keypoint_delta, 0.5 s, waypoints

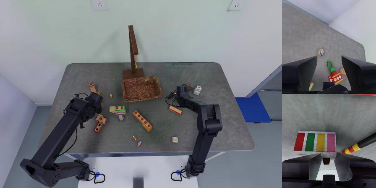R 318 922 595, 32 72 61, -88 0 47, 22. L -345 691 356, -66 65 38, -12 -59 80, 46. Camera 955, 1 83 56, 100 -1 0

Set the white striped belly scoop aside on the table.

R480441481465503516503503492 L484482499488477504500498513
